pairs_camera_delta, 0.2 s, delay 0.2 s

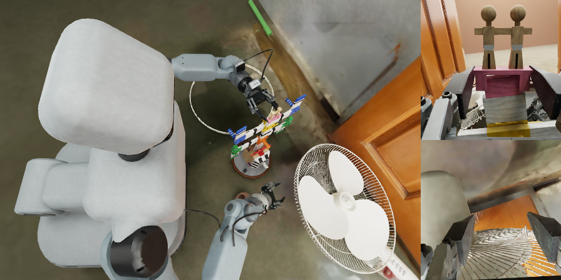R 297 213 1003, 69 -12 72, -29 -95 12, 57. L 227 -86 866, 48 74 -48, -86 50 -8, 55. Camera 1290, 0 -38 -93

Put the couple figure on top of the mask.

R: grip=+1 | L: position x=+1 y=+1 z=+5 rotation rx=-4.5 ry=-6.9 rz=+2.8 grip=-41
